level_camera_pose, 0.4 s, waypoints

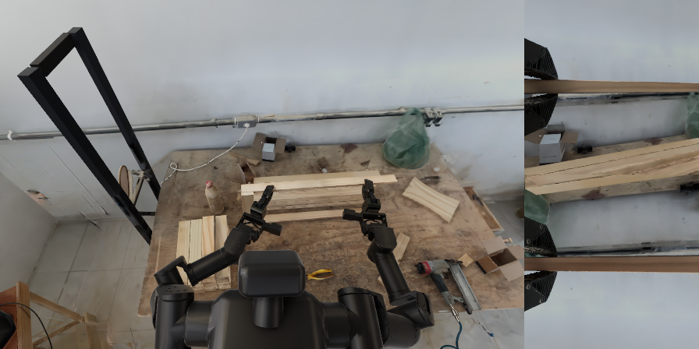R 495 1004 765, 9 1 100, 0 -100 1, 16. L 50 1005 731, 43 1 90, 0 100 -1, 16. Camera 1308, 0 78 63, 100 -1 0
R624751441509501600500400501016 L513751433543501590500600499016

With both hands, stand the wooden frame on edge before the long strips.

R624753441509501600500400501000 L513753433543501590500600499000
